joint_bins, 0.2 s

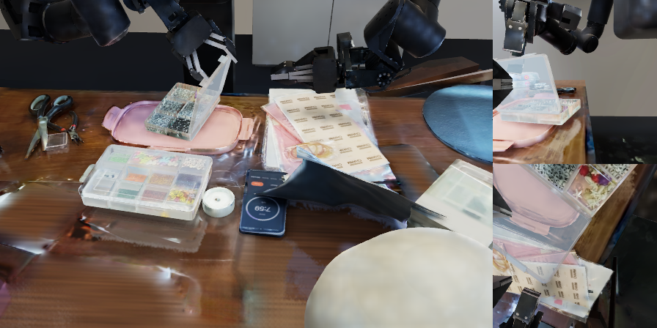R joints -16 -22 42 -116 49 -55 75, 244 65 140, -3 60 -80, -31 76 58, 60. L joints 7 63 -23 -100 -87 -62 47, 218 183 114, -9 -99 -14, 1 14 -99, 0. Camera 1117 117 613, -77 0 -64, 0 100 0

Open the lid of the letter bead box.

106 134 144 137 109 123 149 144 128 128 128 128 128 128 128 0
